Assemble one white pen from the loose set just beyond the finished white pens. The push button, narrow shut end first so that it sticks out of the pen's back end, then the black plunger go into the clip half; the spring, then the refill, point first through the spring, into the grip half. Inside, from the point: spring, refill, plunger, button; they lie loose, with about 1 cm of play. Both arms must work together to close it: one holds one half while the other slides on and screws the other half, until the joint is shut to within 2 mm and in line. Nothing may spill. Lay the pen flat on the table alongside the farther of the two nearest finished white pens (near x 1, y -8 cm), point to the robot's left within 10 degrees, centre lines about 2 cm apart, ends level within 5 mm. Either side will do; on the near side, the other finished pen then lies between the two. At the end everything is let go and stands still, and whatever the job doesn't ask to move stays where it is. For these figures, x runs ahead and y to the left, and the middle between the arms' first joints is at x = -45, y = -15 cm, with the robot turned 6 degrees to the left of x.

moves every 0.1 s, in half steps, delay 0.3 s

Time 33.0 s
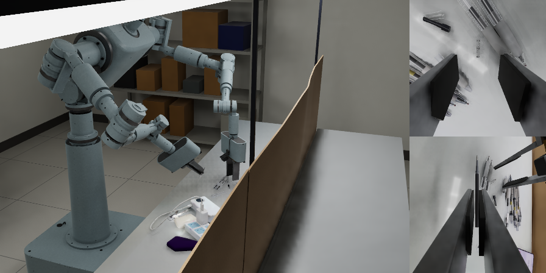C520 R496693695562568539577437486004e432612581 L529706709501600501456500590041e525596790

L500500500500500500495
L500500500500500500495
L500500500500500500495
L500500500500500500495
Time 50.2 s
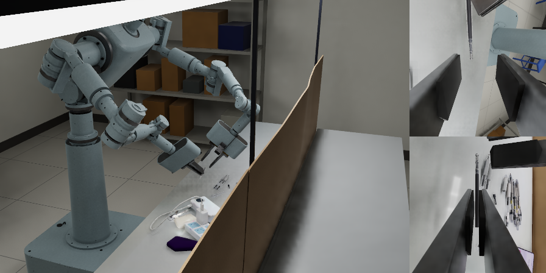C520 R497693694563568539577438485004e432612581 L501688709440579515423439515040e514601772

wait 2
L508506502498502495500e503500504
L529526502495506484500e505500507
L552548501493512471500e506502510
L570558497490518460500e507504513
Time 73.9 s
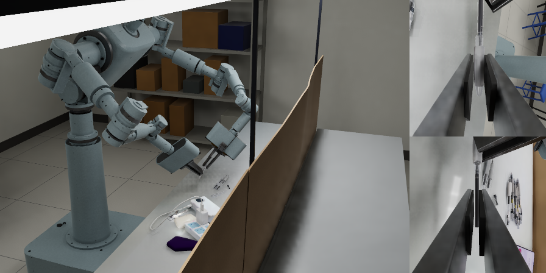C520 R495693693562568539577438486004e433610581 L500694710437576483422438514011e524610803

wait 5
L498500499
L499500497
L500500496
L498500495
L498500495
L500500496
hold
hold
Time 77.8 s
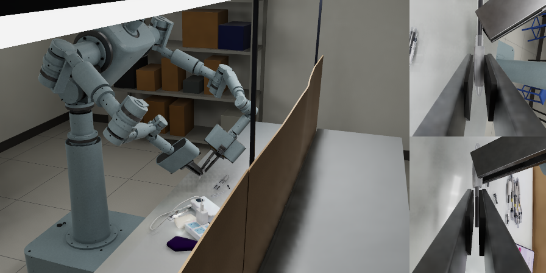C520 R495693693563568539577438485004e434609581 L498694702437576483422438514011e522610795

hold
hold
R500500500499500502514
R500500500500500500510
hold
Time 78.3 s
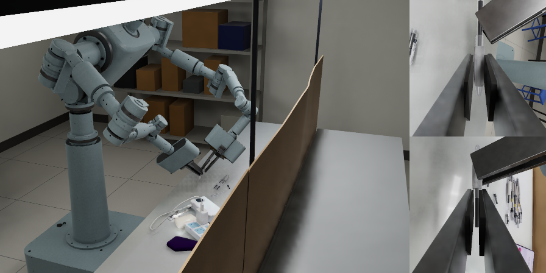C520 R495693693563568539577438485004e434609581 L498694702437576483422438514011e522610794

hold
hold
hold
hold
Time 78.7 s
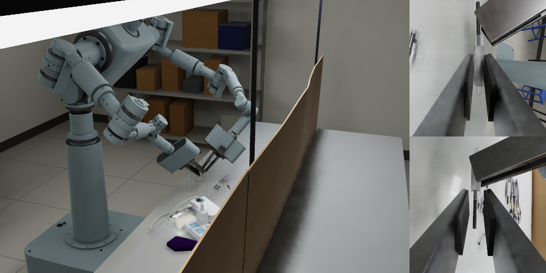C520 R496693693563568539577437486015e434608581 L498694702437576483422438514011e522610794

hold
R495490502
R490482502
R490476502500500500507
R493474501500500500507
R496484503
R498488492500500500521
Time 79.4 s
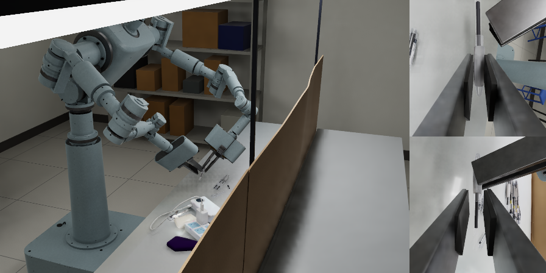C520 R493690694562568539577438486020e434607580 L498694702437576483422438514011e522610794

R497484480500500500521
R499486486500500500505
R501496494e507488499
hold
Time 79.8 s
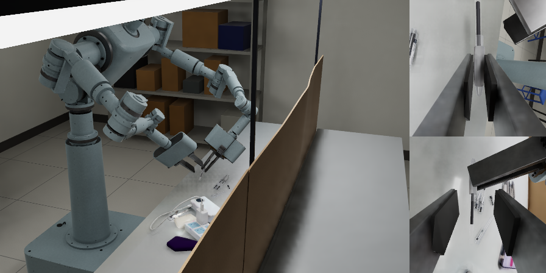C520 R493686692562568539577438485043e434605579 L498694702437576483422438514011e522610794

hold
hold
hold
L504496509494498503500e504508522
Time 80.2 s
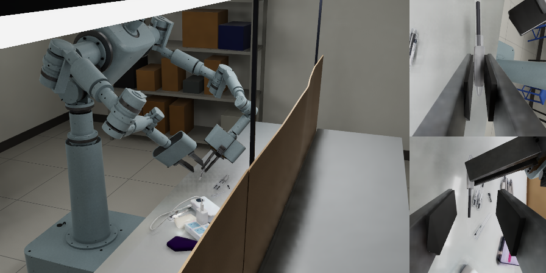C520 R493685691562568539577438486043e434602578 L498694702437576483422438514011e522610796

L517486532481496515500e511524569
L534474559468492521500e512536613
L551468575461486518500e506538642
L552466576464486512500e497532632
L536478556478490507500e492518587
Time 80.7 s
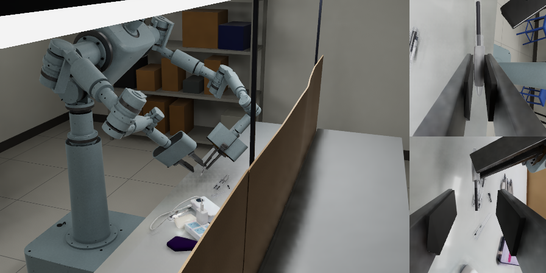C520 R493685691562568539577438486043e434602578 L502690707431567471427435522011e523613807

L515494524492496502500e496506532
L502500505
hold
hold
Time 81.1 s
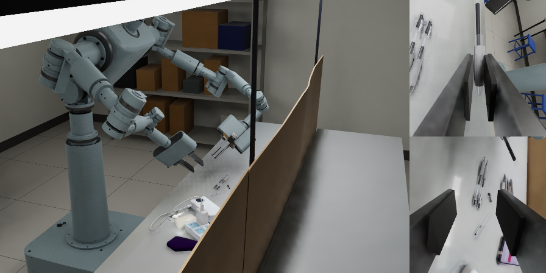C520 R493685691562568539577438486043e434602578 L509685719430556455430435529011e523618826

hold
L496498498493496501500e494510515
L488494498474488502500e473534558
L488488510453476502500e447558608
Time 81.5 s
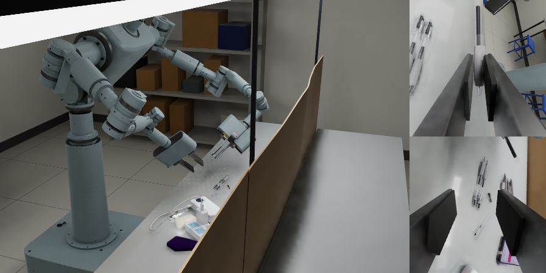C520 R493685691562568539577438486043e434602578 L509685719430556455430435529011e521620830

L502476530445464498500e418566649
L523468558447454490500e395554671
L541460581454450480500e383530671
L547458594468452476500e389502652
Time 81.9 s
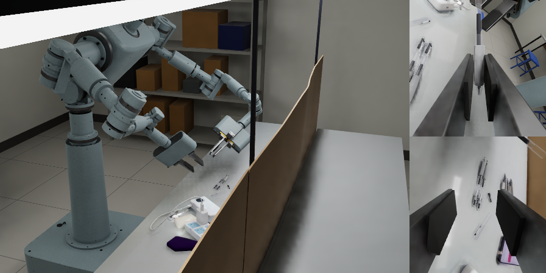C520 R493685691562568539577438486043e434602578 L508681719441538429423447536011e511627848

L540464587481462476500e411486620
L522480560492478485500e444484570
L506496523497492496500e480492525
L500502504
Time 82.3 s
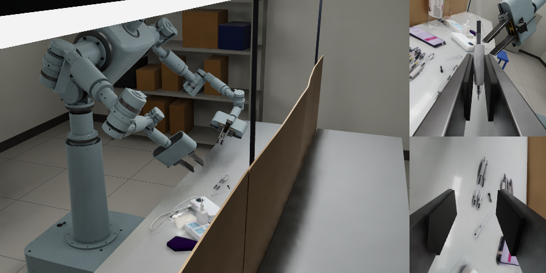C520 R493685691562568539577438486043e434602578 L518672736475522406406471518011e492632876

hold
hold
hold
L496502498503502499500e505496498
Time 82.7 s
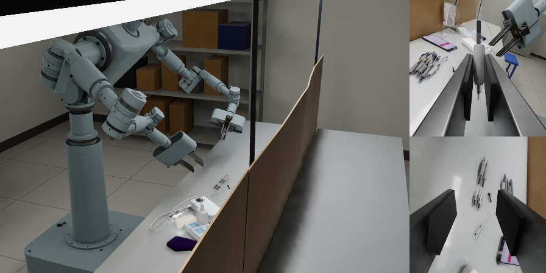C520 R493685691562568539577438486043e434602578 L519671739479521404405473515011e488630883

L489506494508508502500e518494492
L482510491513516505500e531492480
L483516489520520504500e545488472
L486524492528520503500e555480466
L496530500534520500500e558474463
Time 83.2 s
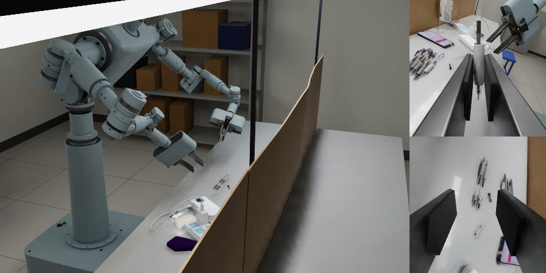C520 R493685691562568539577438486043e434602578 L516673739473526407407469519011e492629880

L507532508539518498500e560470460
L521530516540514497500e558466459
L531526519540510494500e554464463
L534522521535504494500e544466469
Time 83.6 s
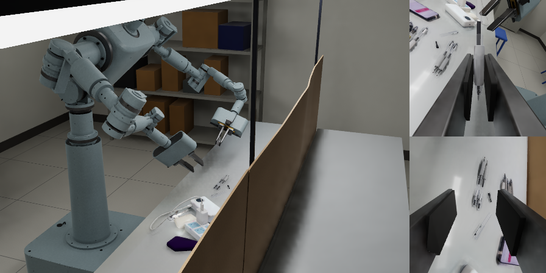C520 R493685691562568539577438486043e434602578 L515680739459548423411461523011e502624873

L533514518526502494500e532472479
L523506512516500495500e518484487
L510500503e506494497
hold
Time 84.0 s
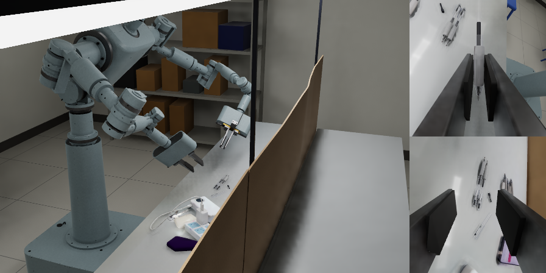C520 R493685691562568539577438486043e434602578 L521685744458568440410459516011e511618867

hold
hold
hold
L499504502501500498500e501500498
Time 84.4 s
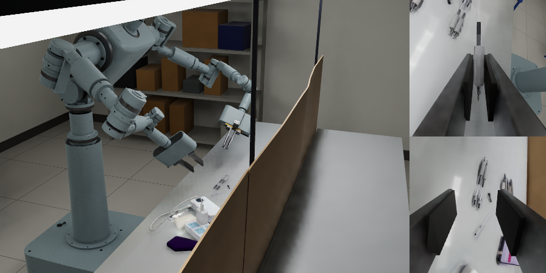C520 R493685691562568539577438486043e434602578 L523685745459570442410459515011e513616866

L495516504508500498500e505498496
L493530510518500496500e508496489
L493540512525498491500e512492486
L494546515527496487500e516488483
L498546517529494484500e517488482
L505542516529492479500e519486478
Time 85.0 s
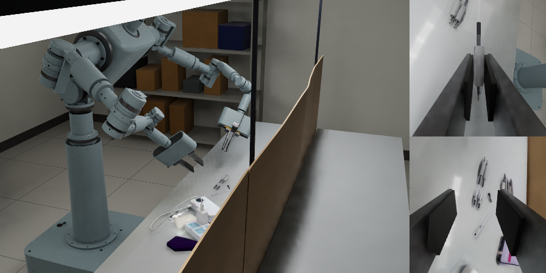C520 R493685691562568539577438486043e434602578 L521692747463579451408461508011e515615864

L510534512524492477500e519484478
L514526508522492476500e519484478
L514520503518490475500e518486475
L514512496511490476500e515486481
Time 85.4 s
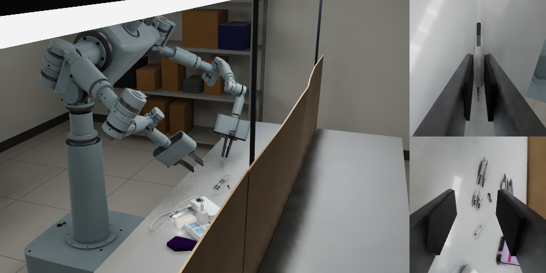C520 R493685691562568539577438486043e434602578 L523701750478592467403475495011e519613859

L512506495507492479500e514486483
L508500493505494482500e510488485
L506498492502496488500e508492489
L501498494499498493500e506494494
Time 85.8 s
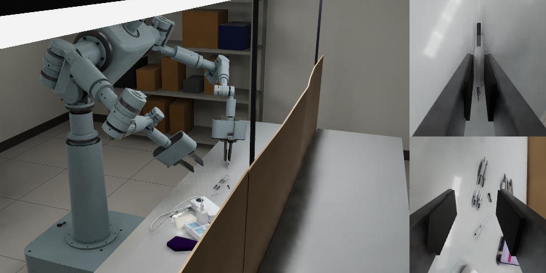C520 R493685691562568539577438486043e434602578 L526704750496597475401492485011e522610855

Le501498498
hold
hold
hold
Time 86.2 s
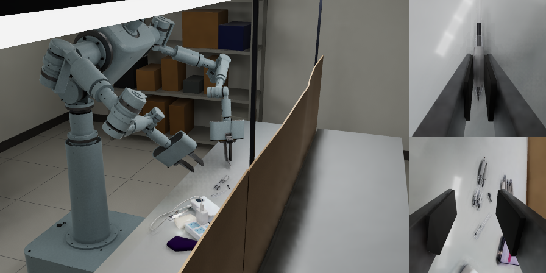C520 R493685691562568539577438486043e434602578 L527704749505597476401500483011e523608853

hold
L501512503
L501524503
L498520504
L498512504
L500512500
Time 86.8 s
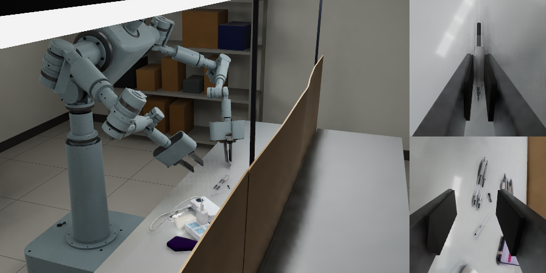C520 R493685691562568539577438486043e434602578 L527706749505597476402501482011e523609853

L500510500
L500506500
L500506500
L500504500
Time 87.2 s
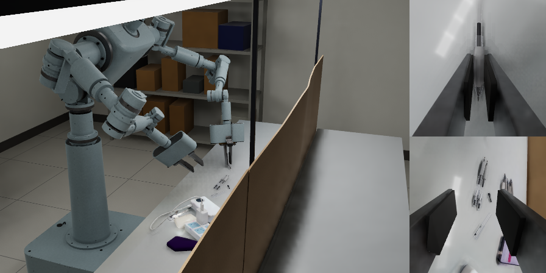C520 R493685691562568539577438486043e434602578 L527708749505597476402501482011e522610853

L500502500500500500514
L500500500500500500509
hold
hold
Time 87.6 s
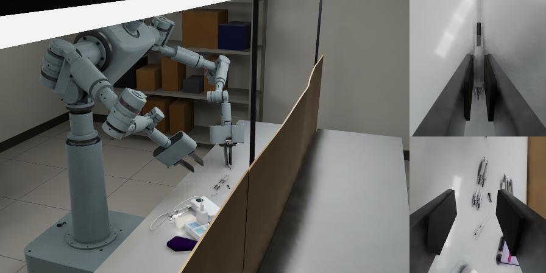C520 R493685691562568539577438486043e434602578 L527709749505597476402501482020e522611853

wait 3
L502488501
L504476502
L504478502
L503478499500500500510
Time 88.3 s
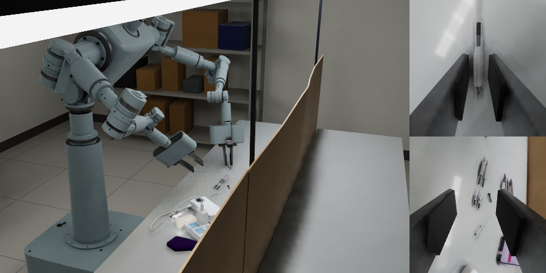C520 R493685691562568539577438486043e434602578 L526708749504597476402500483020e522610853

L500474500500500500510
L501484498
L501486498500500500512
L500480500500500500512
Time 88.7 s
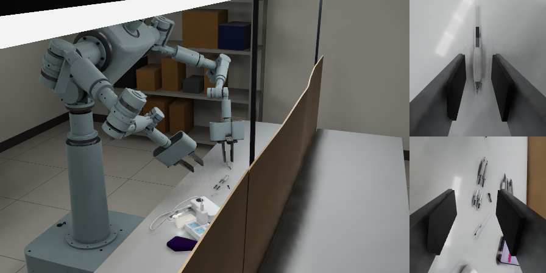C520 R493685691562568539577438486043e434602578 L527703749504597476401500483030e523608853

L500486500
L500496500e496508503
hold
hold
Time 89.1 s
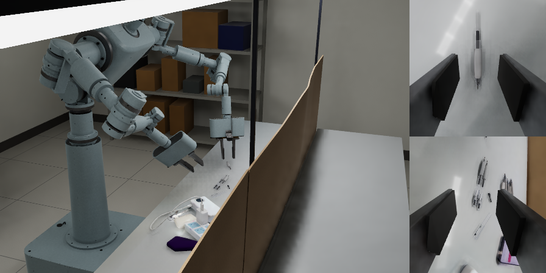C520 R493685691562568539577438486043e434602578 L527700749505597476401501483042e524607854

hold
hold
R501506498501504503500e503500504
R509520491502510510500e510498507
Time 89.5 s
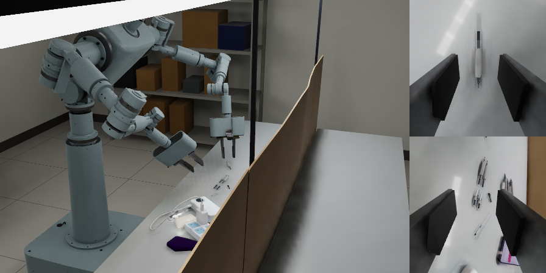C520 R493685691562568539577438486043e435602578 L527700749505597476402500483042e523608854

R523538483503516520500e517494511
R534550475508526527500e523490517
R543552471510534532500e529488522
R549548472512538533500e531486526
R556538476516544534500e533484527
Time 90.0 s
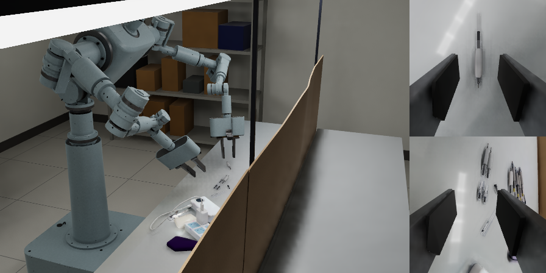C520 R497693687557575534582450472043e438601581 L527700749505597476402500483042e523608854

R559528479519546533500e532482529
R560518485519546528500e531482528
R559508491519542524500e529484527
R552500496516536520500e522486523
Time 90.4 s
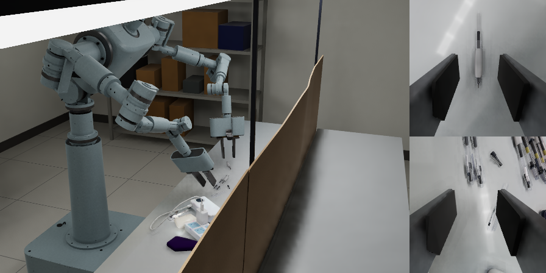C520 R508702682545585527578478441043e444598586 L527700749505597476402500483042e523608854

R542496498511528513500e517490518
R525496500508516506500e510494510
R509498500504506502500e503498504
hold
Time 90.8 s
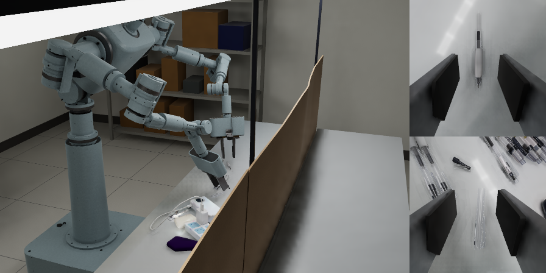C520 R519703681539588526560497420043e449595590 L527700749505597476402500483042e523608854

hold
hold
hold
R500500500500500500495
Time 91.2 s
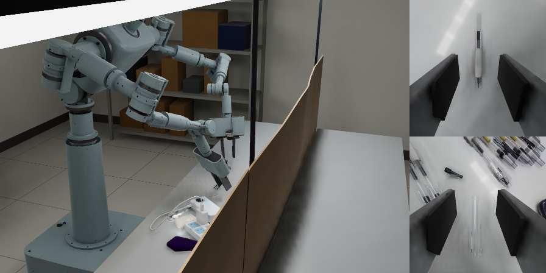C520 R520703680539588527557499418043e450595591 L527700749505597476402500483042e523608854

R500500500500500500495
R500500500500500500491
R500500500500500500491
R500500500500500500491
R500500500500500500491
R500500500500500500491
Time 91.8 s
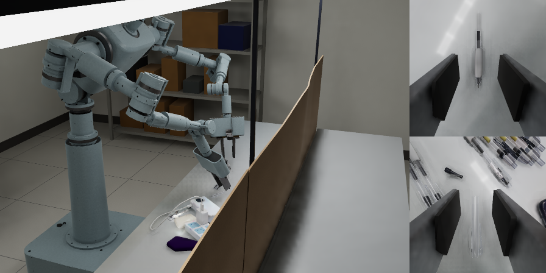C520 R520703681539588527557499418032e450595591 L527700749505597476402500483042e523608854

R500500500500500500492
R500500500500500500495
hold
hold
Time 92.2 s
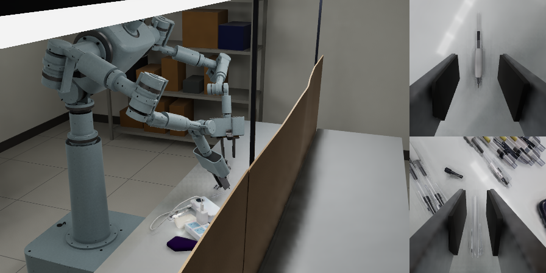C520 R520703681539588527557499418020e450595591 L527700749505597476402500483042e523608854

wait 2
R496508500
R494518499
R496524500
R496524500
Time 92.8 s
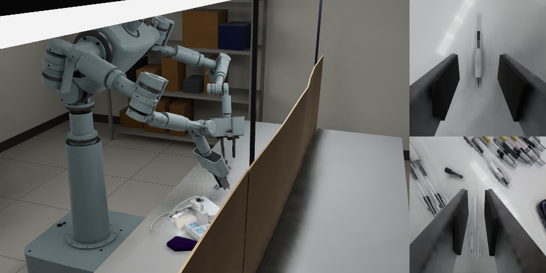C520 R520703680539588527557499418017e450595591 L527700749505597476402500483042e523608854

R497514501
R498510499
R499510502
R499510502
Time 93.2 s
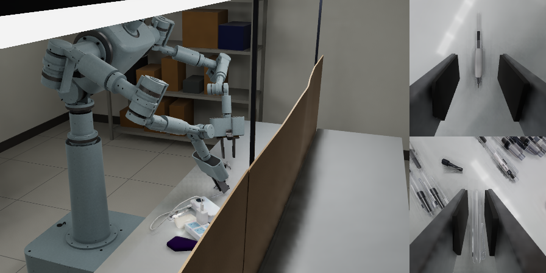C520 R519707680539588527557499418017e449597592 L527700749505597476402500483042e523608854

R500508500
R498506499
R497504501
hold
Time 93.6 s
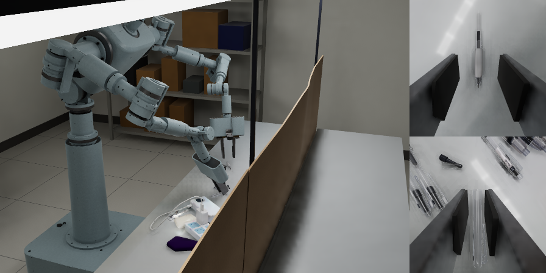C520 R519709681539588527557499418017e449598592 L527700749505597476402500483042e523608854

hold
R500502500500498500495
R500502500500498500495
R500500500500500500494
R500500500500500500494
R497504501500498500495
R500500500500500500495
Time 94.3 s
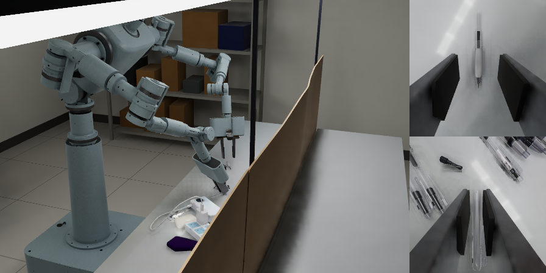C520 R519709681539588527558499418010e449599592 L527700749505597476402500483042e523608854

R500500500500500500495
R500500500500500500505
R497500501
R494502503
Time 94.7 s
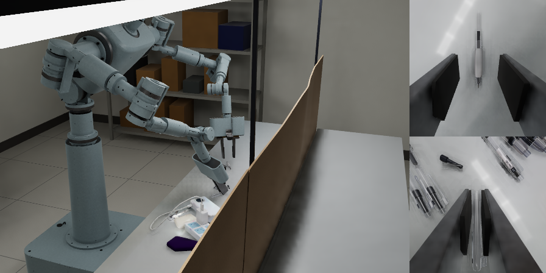C520 R519709681539588527558499419009e449599592 L527700749505597476402500483042e523608854

R496502503
hold
R501488498
R505478496
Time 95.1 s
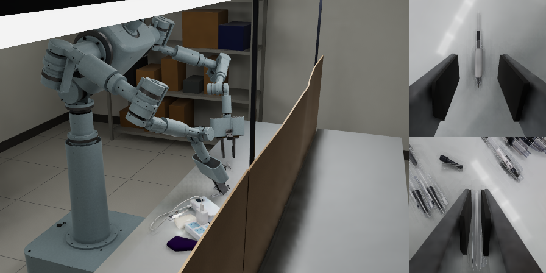C520 R519709681540588527558499419010e449598592 L527700749505597476402500483042e523608854

R505482496
R503482499
R500478500
R500476500
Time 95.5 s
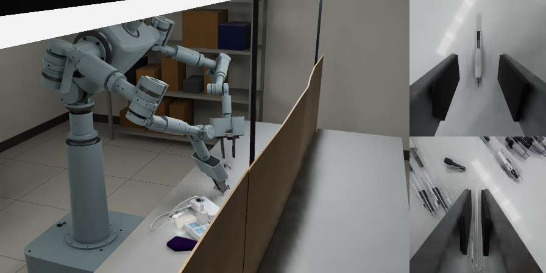C520 R519707681539588527558499419010e449597592 L527700749505597476402500483042e523608854

R500476500
R502486501
R502496501
hold
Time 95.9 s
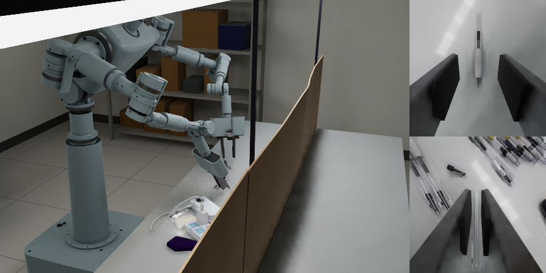C520 R519702681539588527558499419010e450595591 L527700749505597476402500483042e523608854

hold
R501500503e500500500
R507498508505500498500e496504498
R512494516510500494500e492508494
R518490521513498489500e490510493
R522486527518496487500e487514491
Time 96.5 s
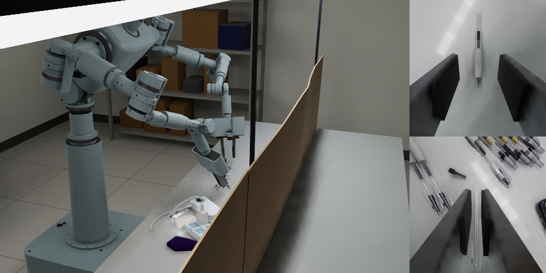C520 R520701682540587529558500419010e449594590 L527700749505597476402500483042e523608854

R525482529522498485500e483518489
R527476530524498481500e482520488
R525468534525496479500e478522486
R523460533527494478500e476524485
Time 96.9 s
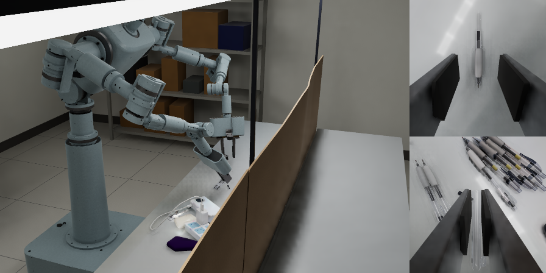C520 R525697688548578541560505420010e447597588 L527700749505597476402500483042e523608854

R519454528529494475500e473526483
R513448523530496473500e471526482
R505440521530492473500e470526484
R497434514531492471500e468526483
